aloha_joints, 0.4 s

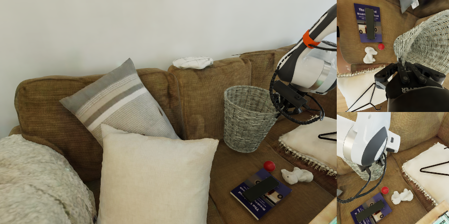R joints -3 15 -6 -149 46 176 33, 457 -124 328, 23 0 -97, 97 3 23, 11. Camera 60 699 842, 70 -44 -56, -51 -86 3
[-0.049, 0.267, -0.099, -2.598, 0.801, 3.069, 0.584, 0.13]

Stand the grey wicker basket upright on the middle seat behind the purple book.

[0.140, 0.236, -0.089, -2.674, 0.800, 3.145, 0.811, 0.00]
